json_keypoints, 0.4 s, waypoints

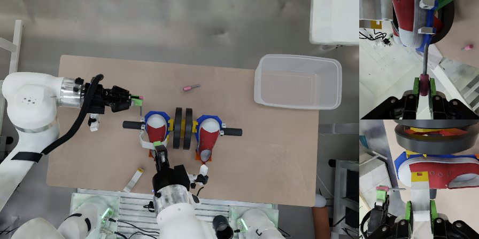R 379 76 231, 58 32 -75, -78 -3 -62, 26. L 531 158 207, 3 -92 -39, 61 33 -72, 12. Camera 448 11 819, 5 0 -100, 8 -100 0
{"right": {"points": [309.1, 37.3, 320.7, 396.7, 76.6, 245.2, 360.6, 75.2, 216.6]}, "left": {"points": [527.9, 268.8, 254.1, 541.2, 163.6, 195.5, 521.5, 153.1, 218.9]}}

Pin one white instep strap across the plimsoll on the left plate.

{"right": {"points": [314.5, 44.7, 308.5, 395.9, 81.1, 227.5, 380.5, 80.9, 214.5]}, "left": {"points": [527.9, 269.0, 253.8, 537.5, 161.8, 199.8, 525.4, 155.3, 214.3]}}
